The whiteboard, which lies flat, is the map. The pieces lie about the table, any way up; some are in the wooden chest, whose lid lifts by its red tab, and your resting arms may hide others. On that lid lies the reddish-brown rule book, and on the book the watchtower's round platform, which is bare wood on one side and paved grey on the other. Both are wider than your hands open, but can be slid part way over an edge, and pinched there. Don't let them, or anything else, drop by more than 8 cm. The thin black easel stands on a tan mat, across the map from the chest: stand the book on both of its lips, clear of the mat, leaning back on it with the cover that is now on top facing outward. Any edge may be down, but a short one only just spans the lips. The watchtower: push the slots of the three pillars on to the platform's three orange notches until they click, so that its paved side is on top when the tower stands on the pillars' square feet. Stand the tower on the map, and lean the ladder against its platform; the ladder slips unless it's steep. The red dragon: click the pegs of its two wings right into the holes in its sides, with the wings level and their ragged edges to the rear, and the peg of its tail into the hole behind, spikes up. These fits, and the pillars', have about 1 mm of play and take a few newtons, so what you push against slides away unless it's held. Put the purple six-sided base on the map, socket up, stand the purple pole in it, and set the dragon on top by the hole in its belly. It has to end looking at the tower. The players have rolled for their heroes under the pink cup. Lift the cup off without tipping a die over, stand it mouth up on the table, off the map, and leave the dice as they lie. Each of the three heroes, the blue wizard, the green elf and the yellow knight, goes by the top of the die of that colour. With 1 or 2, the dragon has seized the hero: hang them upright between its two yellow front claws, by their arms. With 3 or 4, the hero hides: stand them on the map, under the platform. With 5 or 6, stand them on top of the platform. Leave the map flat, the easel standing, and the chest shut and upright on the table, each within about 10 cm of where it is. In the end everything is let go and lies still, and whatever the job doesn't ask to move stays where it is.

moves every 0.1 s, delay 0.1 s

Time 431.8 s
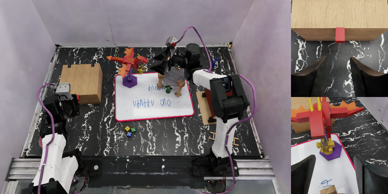C559 R513680410405508529530502596067 L418699361493550587600501507042

R543498500491506493500
R544499503490507492500
R531498501492505494500
R532496502493505494500
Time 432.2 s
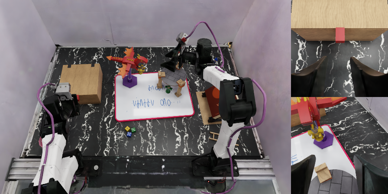C559 R528677413409516538539506592067 L418699361493550587600501507042

R534496502493506494500
R542496506493508493500
R535497505495507495500
R536500505494507494500
